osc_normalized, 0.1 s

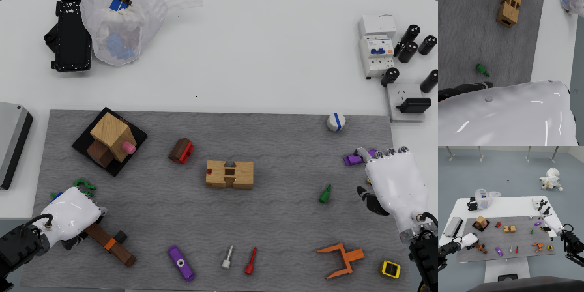R 405 -249 197, 40 50 -77, 82 19 54, 59, tips -57 103 188, -61 182 203, -63 120 151, -83 124 141, -103 129 132. L 319 275 51, -15 -19 -97, 80 -60 -1, 25, tips 36 114 188, 39 176 198, 43 127 147, 64 131 139, 85 135 132. Camera 150 3 977, 36 1 -93, 2 -100 0

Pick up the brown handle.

[0.002, 0.011, 0.008, 0.000, 0.000, 0.007, -0.31, 0.000, 0.000, 0.000, 0.000, 0.000, 0.000, 0.000, 0.000, 0.000, 0.000, 0.000, 0.000, 0.000, 0.000, 0.000, 0.001, 0.001, -0.002, 0.000, 0.000, 0.000, 1.00, 0.000, 0.000, 0.000, 0.000, 0.000, 0.000, 0.000, 0.000, 0.000, 0.000, 0.000, 0.000, 0.000, 0.000, 0.000]
